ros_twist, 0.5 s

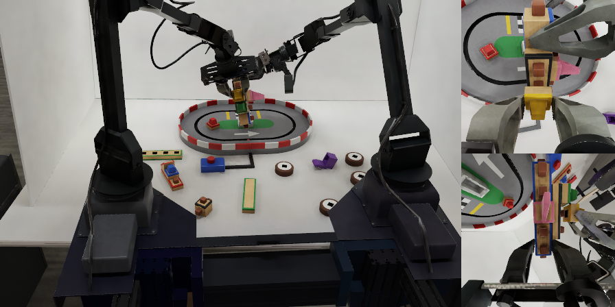R 451 7 215, -7 90 -43, -82 20 54, 31. L 366 24 200, 42 -27 -87, -13 -96 23, 31. Camera -723 124 713, 84 -6 -55, -7 -100 0

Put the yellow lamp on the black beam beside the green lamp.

right_twist: {linear: {x: 0.000, y: 0.000, z: 0.001}, angular: {x: 0.00, y: 0.00, z: 0.00}}
right_gripper: {position: 0.000}
left_twist: {linear: {x: 0.012, y: -0.003, z: -0.005}, angular: {x: 0.00, y: 0.00, z: 0.00}}
left_gripper: {position: 0.000}
